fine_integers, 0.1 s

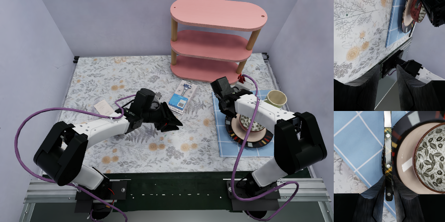R 329 -256 78, 49 -46 -74, -62 -78 7, 12. L 238 -8 121, 22 -80 -56, 16 -53 83, 26. Camera -128 24 852, 51 1 -86, 0 -100 -2
32925,-25589,7766,25467,-8496,9339,1153,23837,-819,12138,21437,3106,1500,2629

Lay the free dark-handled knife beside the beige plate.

30241,-23202,8465,27435,-5559,10608,0,23847,-831,12144,21441,3088,1500,2610
